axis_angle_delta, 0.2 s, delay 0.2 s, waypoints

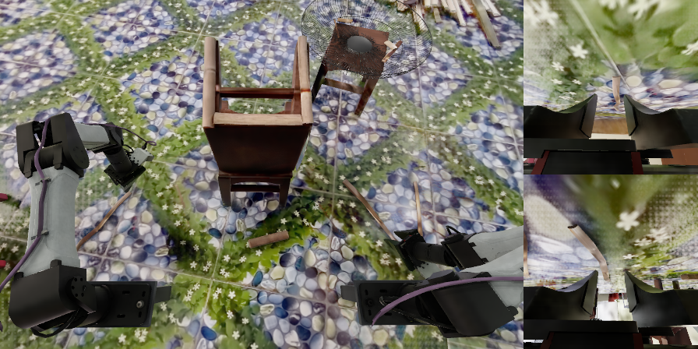R 173 -493 37, 24 20 -95, -52 85 5, 49. L 370 511 51, -16 13 -98, -60 -80 -1, 49. Camera 45 -2 899, 40 -2 -92, 0 -100 2

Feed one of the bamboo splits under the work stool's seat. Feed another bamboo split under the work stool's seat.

right position: 0.9 -1.3 -1.2; rotation: -0.87 -0.49 0.01 2.5; gripper: 4.8
left position: -1.4 0.1 -2.8; rotation: -0.25 0.86 -0.44 2.2; gripper: 4.8
